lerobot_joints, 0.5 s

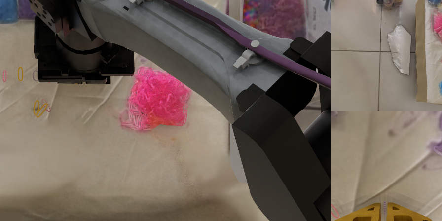R joints 44 130 101 -63 0 44, 301 -12 12, -3 -2 -100, 2 -100 2, 1. L joints 12 76 98 -84 5 12, 270 352 306, 48 1 -88, -1 -100 -2, 93. Camera 54 2 790, 25 -13 -96, -1 -99 13
{"right_j1.pos": 44.4, "right_j2.pos": 130.0, "right_j3.pos": 101.2, "right_j4.pos": -63.2, "right_j5.pos": -0.4, "right_j6.pos": 43.7, "right_grip.pos": 1, "left_j1.pos": 12.1, "left_j2.pos": 75.9, "left_j3.pos": 98.1, "left_j4.pos": -84.0, "left_j5.pos": 5.4, "left_j6.pos": 11.6, "left_grip.pos": 100}

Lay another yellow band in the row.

{"right_j1.pos": 44.6, "right_j2.pos": 126.1, "right_j3.pos": 101.8, "right_j4.pos": -63.7, "right_j5.pos": -0.4, "right_j6.pos": 41.8, "right_grip.pos": 17, "left_j1.pos": 12.1, "left_j2.pos": 75.9, "left_j3.pos": 98.1, "left_j4.pos": -84.0, "left_j5.pos": 5.4, "left_j6.pos": 11.6, "left_grip.pos": 100}
